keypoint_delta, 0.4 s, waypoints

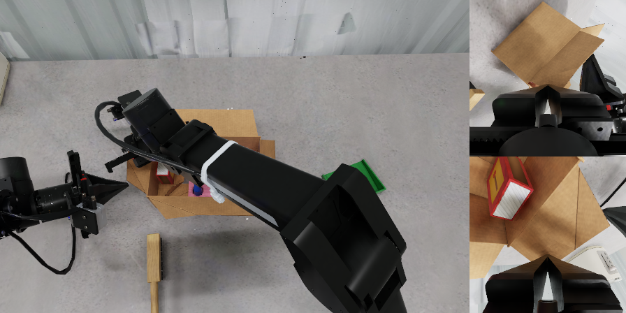R -186 599 274, -57 75 34, -75 -29 -60, 0. L -210 610 195, 82 42 40, 6 -74 67, 0. Camera 740, 1 92 39, 100 -1 0

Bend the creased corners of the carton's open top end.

R500505500500500501500500501 L516511508509457507515459509
